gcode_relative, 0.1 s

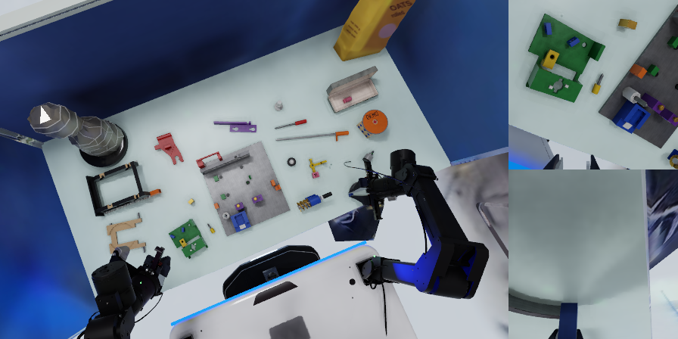R 232 -344 26, 10 48 -87, -96 27 4, 10. L 260 211 197, 27 -32 -91, 59 -69 42, 17. Camera 284 -35 968, 14 -6 -99, -37 -93 0

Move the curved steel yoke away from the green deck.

T1 G91 G1 X0.2 Y-0.5 Z0.1 A0.0 B0.0 C0.0 S0.0
T2 G91 G1 X-3.2 Y4.4 Z-0.5 A2.3 B-1.6 C-2.8 S16.8
